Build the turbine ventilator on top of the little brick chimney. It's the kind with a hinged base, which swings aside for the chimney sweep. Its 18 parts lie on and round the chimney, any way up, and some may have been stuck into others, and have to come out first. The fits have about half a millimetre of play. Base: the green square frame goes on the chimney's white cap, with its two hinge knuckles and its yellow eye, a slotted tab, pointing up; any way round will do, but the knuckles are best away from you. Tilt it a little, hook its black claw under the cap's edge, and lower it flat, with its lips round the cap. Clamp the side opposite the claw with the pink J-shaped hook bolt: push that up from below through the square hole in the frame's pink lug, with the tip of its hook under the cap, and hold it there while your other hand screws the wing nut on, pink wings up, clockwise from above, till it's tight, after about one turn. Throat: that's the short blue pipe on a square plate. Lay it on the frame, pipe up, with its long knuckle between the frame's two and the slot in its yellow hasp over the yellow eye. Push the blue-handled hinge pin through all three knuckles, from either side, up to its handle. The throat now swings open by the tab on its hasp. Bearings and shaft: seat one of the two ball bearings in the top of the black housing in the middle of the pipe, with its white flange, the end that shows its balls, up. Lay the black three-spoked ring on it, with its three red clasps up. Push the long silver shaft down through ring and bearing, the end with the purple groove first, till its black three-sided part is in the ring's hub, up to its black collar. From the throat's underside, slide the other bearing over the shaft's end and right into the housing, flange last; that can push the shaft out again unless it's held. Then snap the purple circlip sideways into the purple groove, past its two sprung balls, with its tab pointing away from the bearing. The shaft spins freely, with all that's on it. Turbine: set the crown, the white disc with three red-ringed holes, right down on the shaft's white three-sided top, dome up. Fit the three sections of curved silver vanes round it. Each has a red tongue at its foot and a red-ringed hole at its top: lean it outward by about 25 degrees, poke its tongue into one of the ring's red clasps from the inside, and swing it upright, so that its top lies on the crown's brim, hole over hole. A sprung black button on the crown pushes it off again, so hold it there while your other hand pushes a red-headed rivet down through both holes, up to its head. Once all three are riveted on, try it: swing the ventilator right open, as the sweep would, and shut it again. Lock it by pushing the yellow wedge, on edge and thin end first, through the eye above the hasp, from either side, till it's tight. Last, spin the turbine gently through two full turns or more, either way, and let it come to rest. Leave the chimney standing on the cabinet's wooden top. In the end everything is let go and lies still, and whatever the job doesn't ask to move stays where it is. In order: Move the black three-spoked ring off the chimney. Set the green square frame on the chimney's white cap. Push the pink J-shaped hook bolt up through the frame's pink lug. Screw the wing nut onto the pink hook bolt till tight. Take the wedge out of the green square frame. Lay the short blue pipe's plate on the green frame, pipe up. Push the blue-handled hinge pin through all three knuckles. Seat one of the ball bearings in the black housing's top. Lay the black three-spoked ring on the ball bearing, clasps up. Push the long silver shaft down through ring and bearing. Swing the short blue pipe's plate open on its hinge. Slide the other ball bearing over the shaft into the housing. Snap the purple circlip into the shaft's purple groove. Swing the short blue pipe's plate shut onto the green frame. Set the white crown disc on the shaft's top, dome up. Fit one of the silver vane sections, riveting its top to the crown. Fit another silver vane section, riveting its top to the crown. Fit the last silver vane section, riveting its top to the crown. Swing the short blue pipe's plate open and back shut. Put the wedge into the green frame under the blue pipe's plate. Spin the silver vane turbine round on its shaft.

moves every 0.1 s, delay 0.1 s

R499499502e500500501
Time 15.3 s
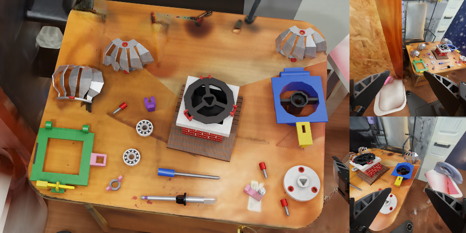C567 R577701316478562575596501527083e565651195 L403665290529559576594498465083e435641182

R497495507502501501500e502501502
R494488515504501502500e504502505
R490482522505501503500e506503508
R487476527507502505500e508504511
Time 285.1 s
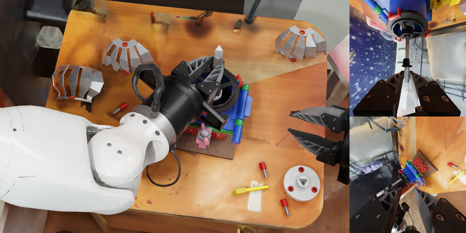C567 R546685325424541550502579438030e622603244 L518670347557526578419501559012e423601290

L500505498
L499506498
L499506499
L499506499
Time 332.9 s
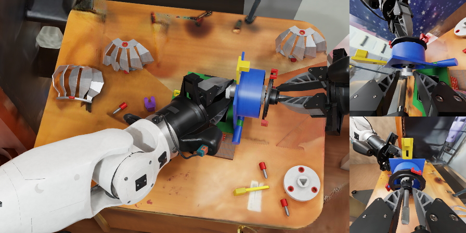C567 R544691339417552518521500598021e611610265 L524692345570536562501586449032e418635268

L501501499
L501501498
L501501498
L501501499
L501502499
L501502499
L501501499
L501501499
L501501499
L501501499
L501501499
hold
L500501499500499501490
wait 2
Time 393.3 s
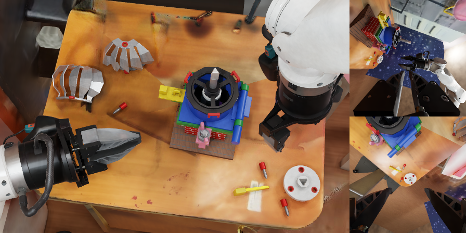C567 R551689318510598482580502560081e564561293 L487674315596503528495404528011e393616251

R514533492499506498500
R512533493499506498500
R511534494499506499500
R509532495499505499500
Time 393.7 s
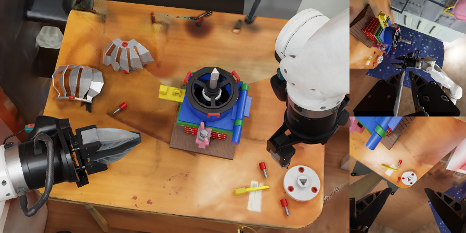C567 R556703315511597480585501553081e565570296 L487674315596503528495404528011e393616251

R506521497499503499500
R503517499500503499500
R503517500
R503517498499502499500
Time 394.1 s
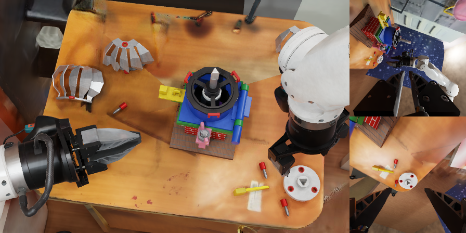C567 R557711314511597479587501549081e565577297 L487674315596503528495404528011e393616251

R502514499
R502511500500502500500
R501509500
R502507500
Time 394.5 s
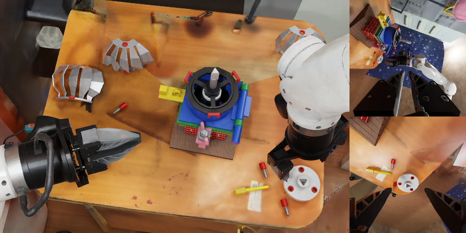C567 R558715313511597478588501547081e564582298 L487674315596503528495404528011e393616251

R501507500500501499500
R501506501
R501506500
R501506500500501500500
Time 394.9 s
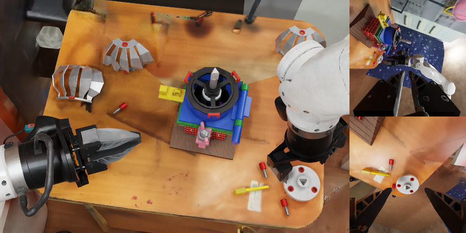C567 R558718313511597478589500546081e564584298 L487674315596503528495404528011e393616251

R501504500
R501502501
hold
hold
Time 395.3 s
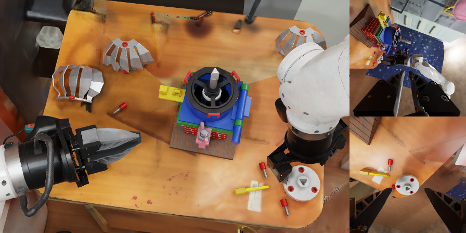C567 R559719313511597478589500545081e564586298 L487674315596503528495404528011e393616251

hold
R501508499
R501514497
R502515496
R501512497
R501510498
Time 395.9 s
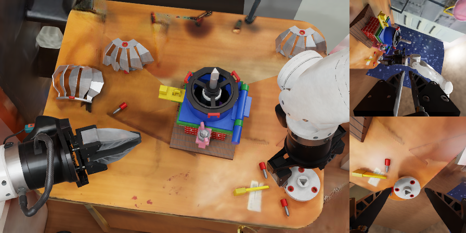C567 R559723312511597478589500545081e564589298 L487674315596503528495404528011e393616251

R500506499
R500505500500499499500
R500505500
R501506498
